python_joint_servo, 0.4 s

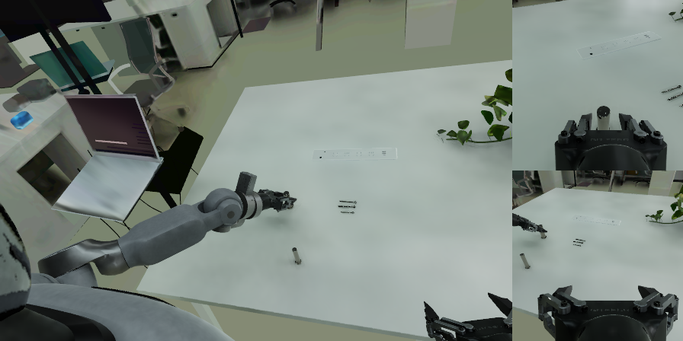R joints -121 72 71 136 21 -32 -38, 304 -328 193, 79 25 -56, 29 -96 -1, 102. L joints 31 -56 30 -81 -62 28 -19, 649 65 44, 70 -32 -64, -42 -91 0, 44. Camera 0 -205 801, 67 36 -65, 26 -93 -25
right.servo_j([-2.105, 1.261, 1.240, 2.368, 0.361, -0.556, -0.666])
right.gripper.move(0.102)
left.servo_j([0.544, -0.977, 0.527, -1.416, -1.078, 0.487, -0.338])
left.gripper.move(0.044)

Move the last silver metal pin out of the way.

left.servo_j([0.560, -0.933, 0.515, -1.487, -1.102, 0.502, -0.363])
left.gripper.move(0.046)
